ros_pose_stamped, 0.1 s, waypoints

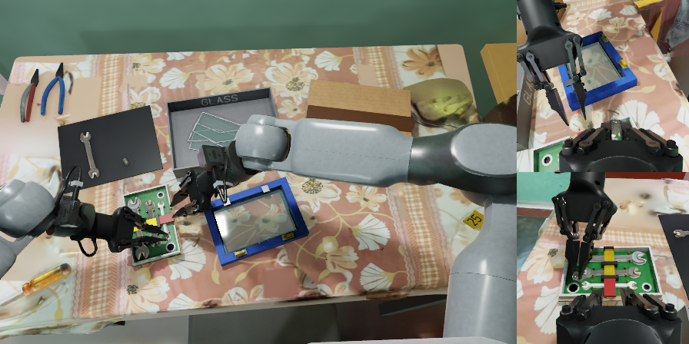R 403 204 74, -16 65 -74, 97 24 0, 28. L 343 225 72, 1 -70 -71, -99 8 -10, 13. Camera 117 26 916, 41 -1 -91, -4 -100 0
right_pose: {position: {x: 0.4029, y: 0.2044, z: 0.0742}, orientation: {x: -0.575, y: -0.736, z: -0.222, w: 0.281}}
right_gripper: {position: 0.0279}
left_pose: {position: {x: 0.3430, y: 0.2253, z: 0.0725}, orientation: {x: 0.614, y: -0.693, z: 0.287, w: 0.246}}
left_gripper: {position: 0.0129}

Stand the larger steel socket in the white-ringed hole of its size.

right_pose: {position: {x: 0.4032, y: 0.2041, z: 0.0746}, orientation: {x: -0.575, y: -0.734, z: -0.223, w: 0.284}}
right_gripper: {position: 0.0273}
left_pose: {position: {x: 0.3307, y: 0.2208, z: 0.0650}, orientation: {x: 0.637, y: -0.646, z: 0.295, w: 0.300}}
left_gripper: {position: 0.0000}
